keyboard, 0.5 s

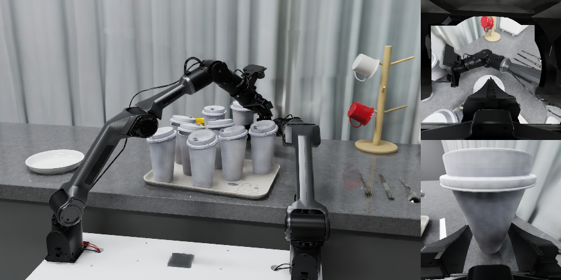R 126 436 1526, -70 21 69, 70 -4 72, 68. L 162 308 1288, 68 62 40, 51 0 -86, 0. Camera 513, 0 30 95, 100 0 0

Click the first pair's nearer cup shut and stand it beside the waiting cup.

R> a3 f24 w3 k2 x4
